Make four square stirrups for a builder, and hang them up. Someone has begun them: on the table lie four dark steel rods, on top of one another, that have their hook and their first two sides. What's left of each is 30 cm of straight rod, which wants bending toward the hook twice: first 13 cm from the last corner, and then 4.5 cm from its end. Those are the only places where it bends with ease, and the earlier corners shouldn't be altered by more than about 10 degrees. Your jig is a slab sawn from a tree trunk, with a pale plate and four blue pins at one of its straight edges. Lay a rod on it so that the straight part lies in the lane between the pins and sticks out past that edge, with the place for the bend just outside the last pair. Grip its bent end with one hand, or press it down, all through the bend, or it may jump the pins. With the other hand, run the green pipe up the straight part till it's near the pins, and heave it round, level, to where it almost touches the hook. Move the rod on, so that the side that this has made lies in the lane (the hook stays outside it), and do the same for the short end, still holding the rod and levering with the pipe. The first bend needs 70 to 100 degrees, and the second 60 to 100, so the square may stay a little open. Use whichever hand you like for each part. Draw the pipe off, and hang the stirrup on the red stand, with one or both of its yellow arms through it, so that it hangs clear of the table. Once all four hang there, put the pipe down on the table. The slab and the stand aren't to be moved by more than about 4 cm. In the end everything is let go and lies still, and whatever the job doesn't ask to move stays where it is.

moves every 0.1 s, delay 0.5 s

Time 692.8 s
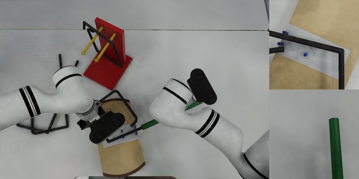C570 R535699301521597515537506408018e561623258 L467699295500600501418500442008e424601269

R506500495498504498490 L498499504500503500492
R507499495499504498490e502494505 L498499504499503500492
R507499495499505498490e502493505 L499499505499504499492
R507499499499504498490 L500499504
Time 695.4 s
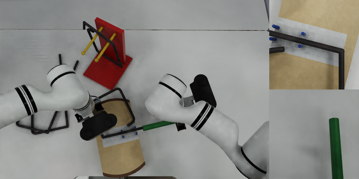C570 R538703296525597506523500403018e559621261 L466703300502600505412504453008e423602268

R491500520504482502490
R490499520504482502490
R488499519503482503490
R487500519503482503490
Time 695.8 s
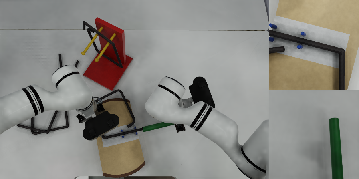C570 R538705297525597507525500403018e559620261 L466705300500600503412501453008e426603268

R485500518504482503490
R484500517503482503490
R483499516503482504490
R482499515503482504490
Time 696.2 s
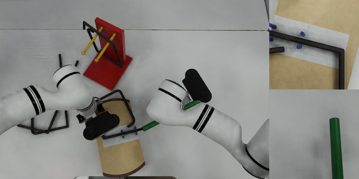C570 R535705304520596517549505413018e561619262 L466705300499600503412501453008e426603268

R480499514502481504490
R479500513502481504490
R479500511502482504490
R478500510502482504490
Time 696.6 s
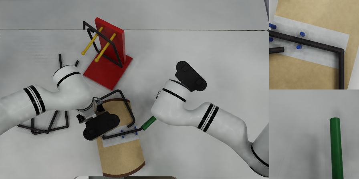C570 R529705313510596526572511431018e564618262 L466705300499600503412501453008e426603268

R477499508501482504490
R476499507501482504490
R476499506501482505490
R475499504500483505490
